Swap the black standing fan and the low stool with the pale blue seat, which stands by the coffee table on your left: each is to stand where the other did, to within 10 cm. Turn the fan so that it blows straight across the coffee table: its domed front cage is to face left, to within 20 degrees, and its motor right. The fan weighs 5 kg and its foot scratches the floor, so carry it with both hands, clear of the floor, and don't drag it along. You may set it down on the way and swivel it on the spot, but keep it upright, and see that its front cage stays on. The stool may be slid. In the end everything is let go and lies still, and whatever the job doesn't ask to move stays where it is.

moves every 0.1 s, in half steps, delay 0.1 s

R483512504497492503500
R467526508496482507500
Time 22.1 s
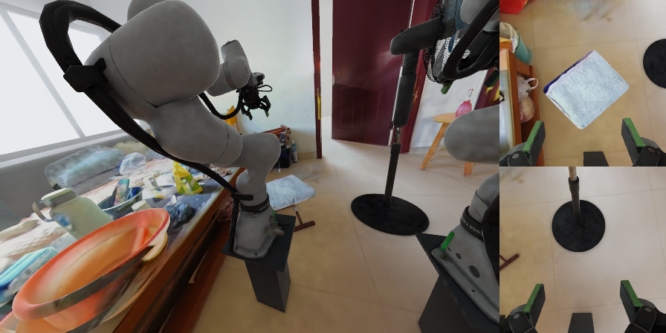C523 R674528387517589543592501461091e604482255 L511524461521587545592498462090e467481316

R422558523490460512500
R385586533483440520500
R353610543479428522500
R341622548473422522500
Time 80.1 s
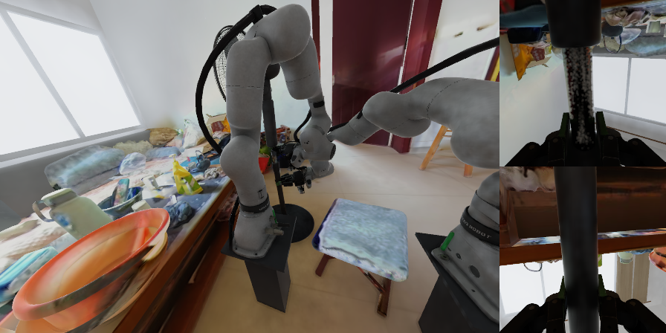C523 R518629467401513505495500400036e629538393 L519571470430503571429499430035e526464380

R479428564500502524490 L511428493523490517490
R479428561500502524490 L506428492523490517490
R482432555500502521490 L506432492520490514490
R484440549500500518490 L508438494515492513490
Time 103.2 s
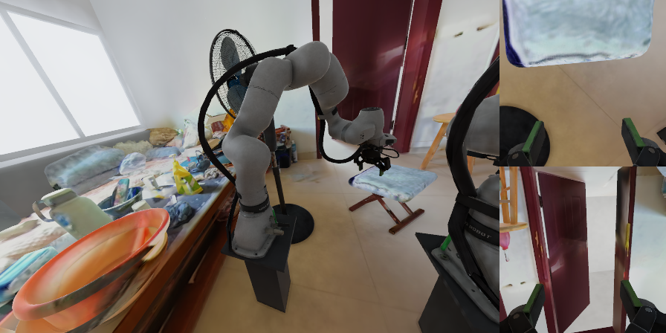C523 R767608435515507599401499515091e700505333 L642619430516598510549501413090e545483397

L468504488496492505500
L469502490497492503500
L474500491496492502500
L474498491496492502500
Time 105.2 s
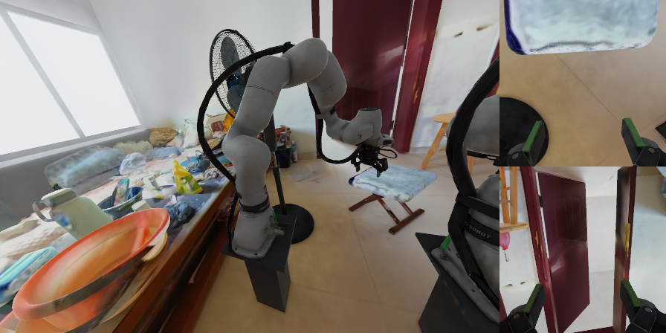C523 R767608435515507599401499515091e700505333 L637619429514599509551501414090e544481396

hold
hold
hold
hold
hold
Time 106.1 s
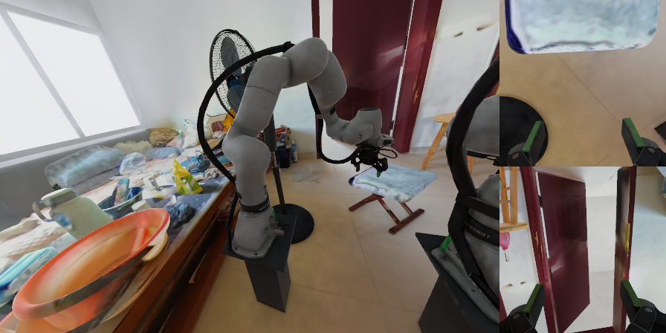C523 R767608435515507599401499515091e700505333 L637619429514599509552501415090e544481396

hold
hold
hold
hold
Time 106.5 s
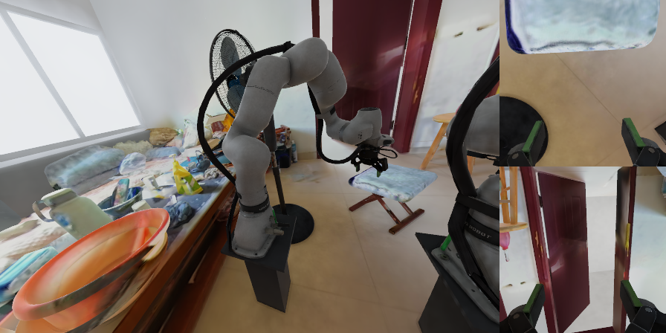C523 R767608435515507599401499515091e700505333 L637619429514599509552501415090e544481396

done
